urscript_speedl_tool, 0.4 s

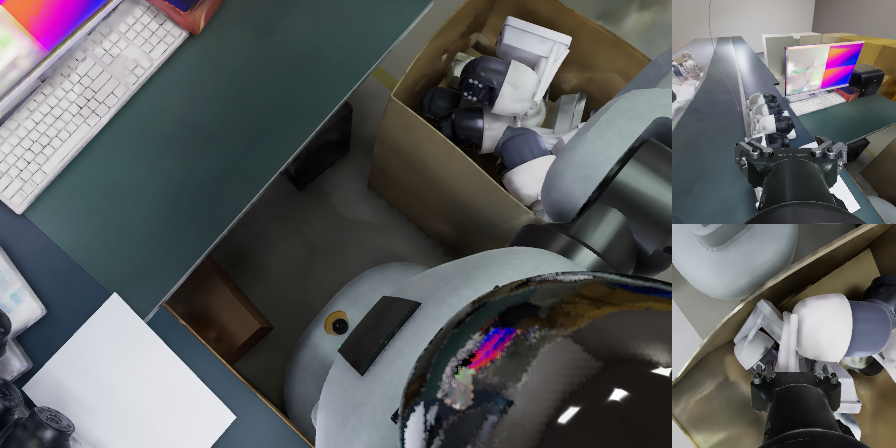R 491 1221 298, 15 99 1, -37 5 93, 58. L -425 694 -212, -38 57 73, 89 0 46, 102. Camera 1047, 0 98 18, 100 0 0

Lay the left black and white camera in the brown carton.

speedl(in_tool([0.003, 0.002, 0.020, 0.00, 0.00, 0.00]), a=5) # right
rq_move(166) # right
speedl(in_tool([0.000, 0.000, 0.000, 0.00, 0.00, 0.00]), a=5) # left
rq_move(0) # left
